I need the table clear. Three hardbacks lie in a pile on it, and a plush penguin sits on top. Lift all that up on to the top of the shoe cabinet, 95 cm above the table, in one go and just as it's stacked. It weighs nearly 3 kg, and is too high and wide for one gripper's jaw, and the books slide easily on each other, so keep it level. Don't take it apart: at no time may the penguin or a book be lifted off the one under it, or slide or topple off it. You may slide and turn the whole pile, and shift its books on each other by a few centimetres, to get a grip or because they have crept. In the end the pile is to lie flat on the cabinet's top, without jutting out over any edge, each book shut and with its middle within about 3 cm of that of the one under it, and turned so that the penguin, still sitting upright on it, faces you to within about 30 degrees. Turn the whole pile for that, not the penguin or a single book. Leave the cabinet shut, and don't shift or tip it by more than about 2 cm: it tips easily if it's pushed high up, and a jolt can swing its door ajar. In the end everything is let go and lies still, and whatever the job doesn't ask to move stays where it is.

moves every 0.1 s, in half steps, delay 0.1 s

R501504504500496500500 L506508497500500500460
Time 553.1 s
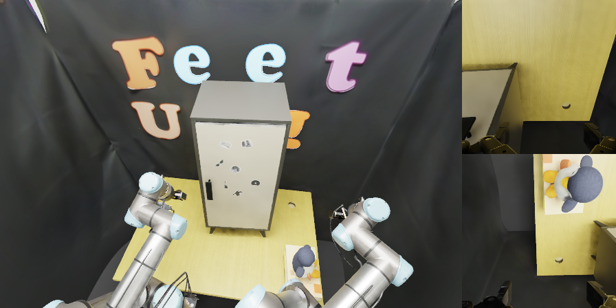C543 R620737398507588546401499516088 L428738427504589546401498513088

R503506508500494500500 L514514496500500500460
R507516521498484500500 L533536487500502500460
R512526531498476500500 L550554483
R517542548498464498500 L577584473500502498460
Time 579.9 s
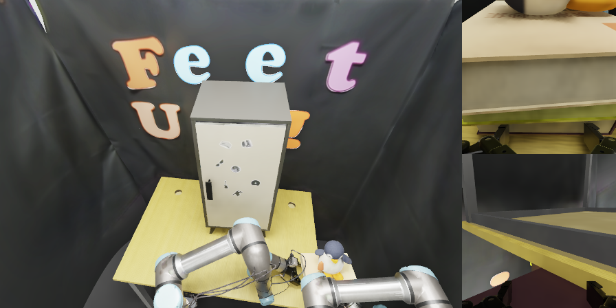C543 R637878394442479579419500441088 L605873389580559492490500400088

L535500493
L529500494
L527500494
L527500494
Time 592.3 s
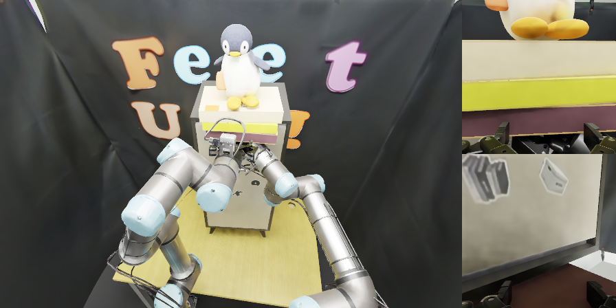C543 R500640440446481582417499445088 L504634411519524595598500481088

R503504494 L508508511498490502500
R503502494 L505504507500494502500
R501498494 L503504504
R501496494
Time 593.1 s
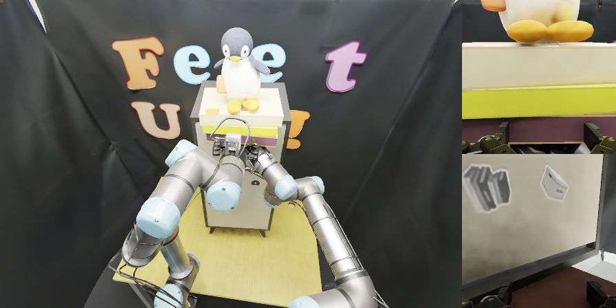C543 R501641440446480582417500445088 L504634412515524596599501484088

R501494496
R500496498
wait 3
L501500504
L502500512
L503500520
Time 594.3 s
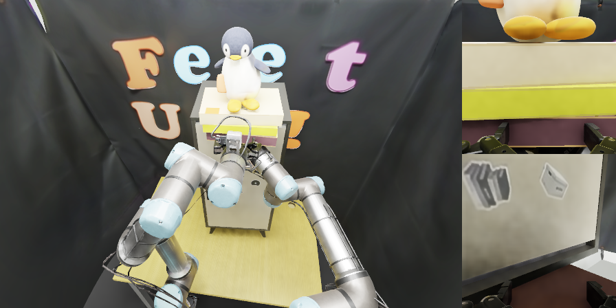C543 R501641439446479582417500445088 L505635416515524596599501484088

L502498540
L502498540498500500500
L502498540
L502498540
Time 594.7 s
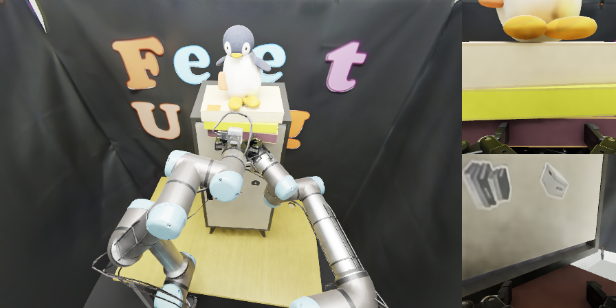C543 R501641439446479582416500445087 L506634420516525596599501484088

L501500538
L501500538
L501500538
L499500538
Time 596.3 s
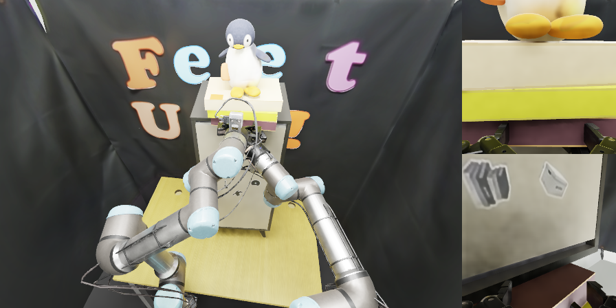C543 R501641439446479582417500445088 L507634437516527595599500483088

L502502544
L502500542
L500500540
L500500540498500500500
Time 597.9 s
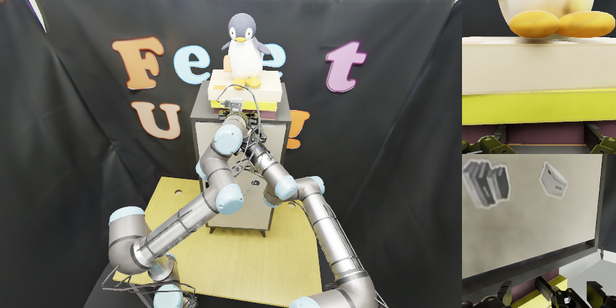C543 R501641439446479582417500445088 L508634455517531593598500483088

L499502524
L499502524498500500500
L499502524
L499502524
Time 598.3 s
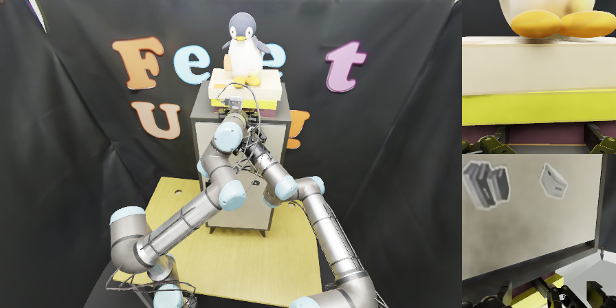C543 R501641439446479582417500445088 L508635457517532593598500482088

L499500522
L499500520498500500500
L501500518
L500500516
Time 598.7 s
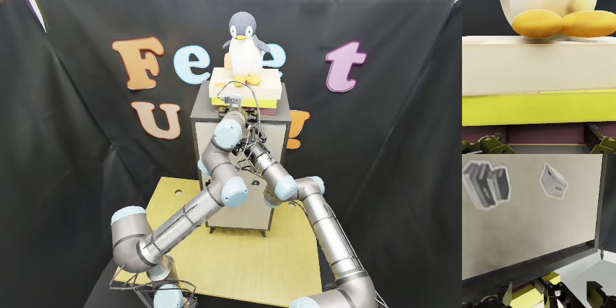C543 R501641439446479582417500445088 L508634460517532593598500482088

L500502516
L500502514498498502500
L500502512
L499502510
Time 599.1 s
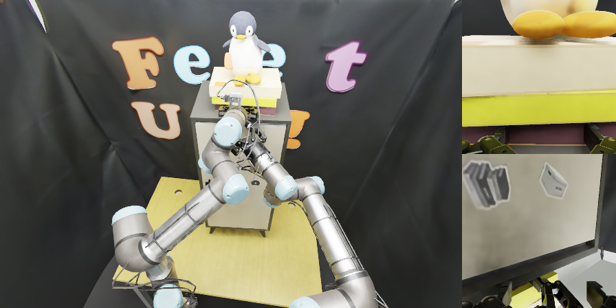C543 R501641439446479582417500445088 L508634461517533593598500482088

L499502510
L499502510
L500502512
L500502512
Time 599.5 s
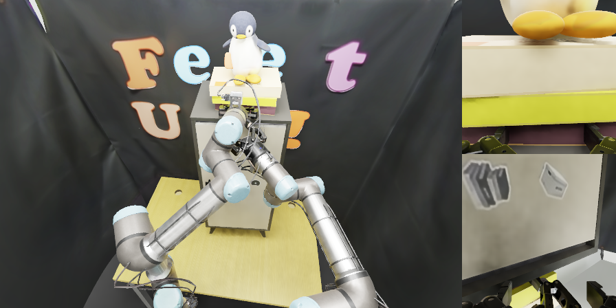C543 R501641439446479582417500445088 L508634462516533593598500483088

L500502512498500500500
L500502512
L499502510
L499502510
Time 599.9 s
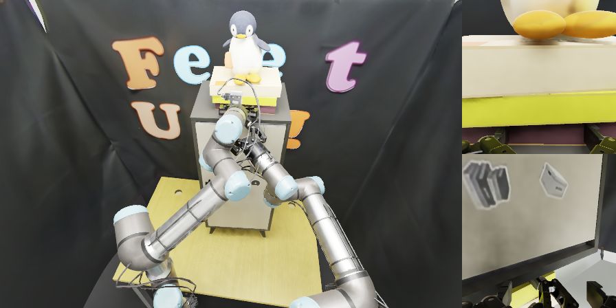C543 R501641439446479582417500445088 L508634463517534593598500483088

L499502510
L499502508
L499502508
L499502506
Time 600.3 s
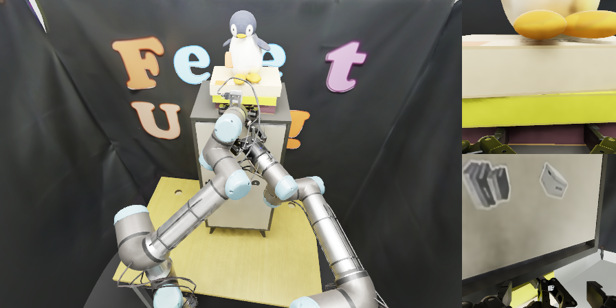C543 R501641439446479582417500445088 L508634464517534593598500482088

L499502504
L500500500
hold
L500500498
L499498496
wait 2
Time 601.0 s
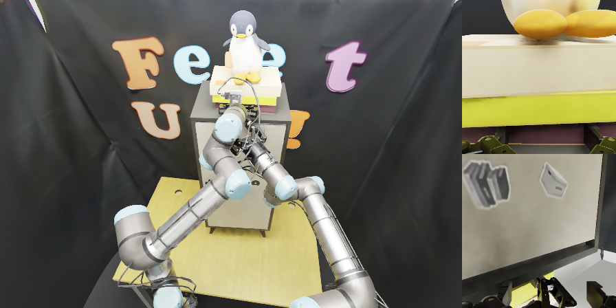C543 R501641439446479582417500445088 L508635464516534593598500483088

hold
hold
hold
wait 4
R503502495 L499500492
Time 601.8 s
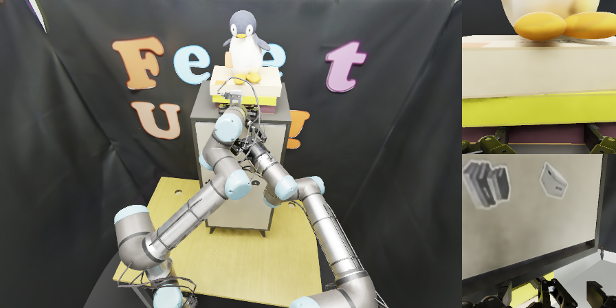C543 R501641439446479582417500445088 L507634463516534593599500483088

R505506491 L498500484
R511514478 L494498460
R518524467 L491498439
R525536450 L485492407
R534546439 L480488384
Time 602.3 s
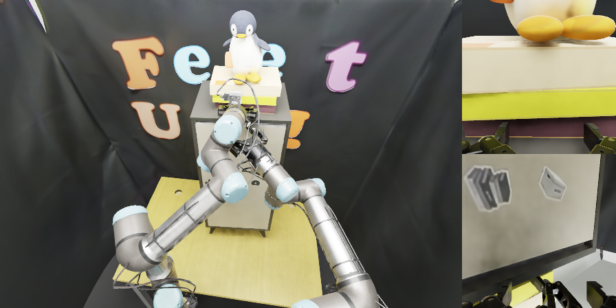C543 R502642436446479582417500445088 L507633458516534593599500483088

R539554430 L476484368
R544558427 L474480360
R540554436 L476480374
R537548444 L479480392
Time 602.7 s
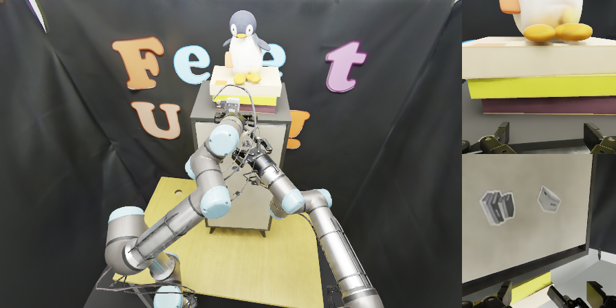C543 R507648428446479582417500445088 L504632442516535592599500483088

R526536458 L483482422
R520526471 L488488445
R512518482 L493492467
R507510491 L497496480
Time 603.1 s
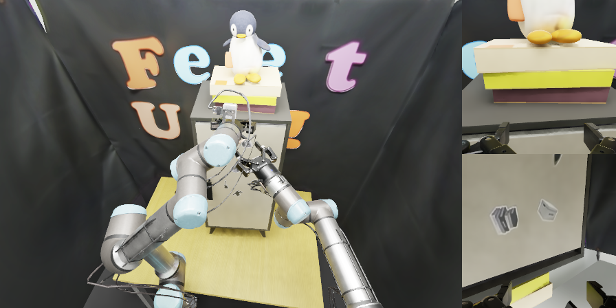C543 R510652423446479582417500445088 L502630433516534593599500483088

R503506495 L499498490
R502504498 L499500496
hold
hold
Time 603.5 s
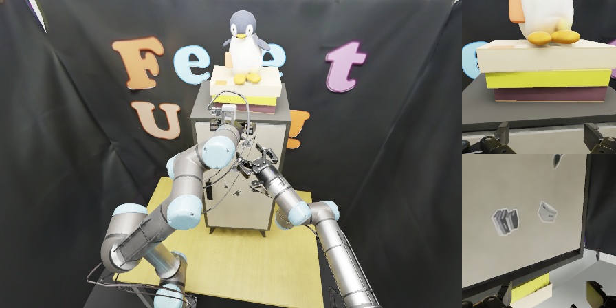C543 R511653423446479582417500445088 L502629432516534593599500483088

hold
hold
hold
hold
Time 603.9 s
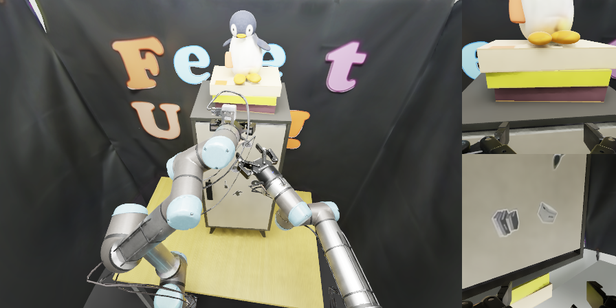C543 R511653423446479582417500445088 L502629432516534593599500483088

hold
hold
hold
hold
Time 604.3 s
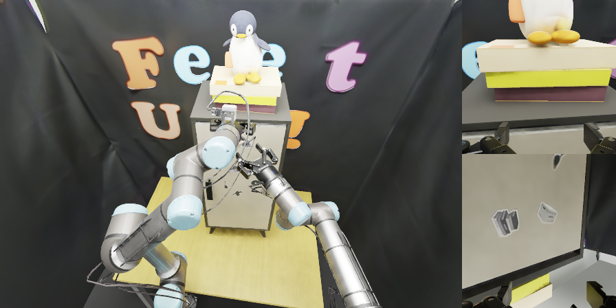C543 R511653423446479582417500445088 L502629432516534593598500483088

hold
hold
hold
hold
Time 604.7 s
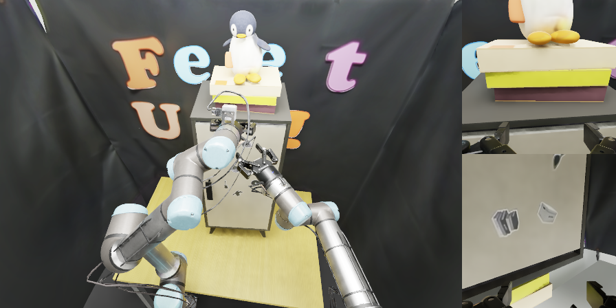C543 R511653423446479582417500445088 L502629432516534593598500483088

done
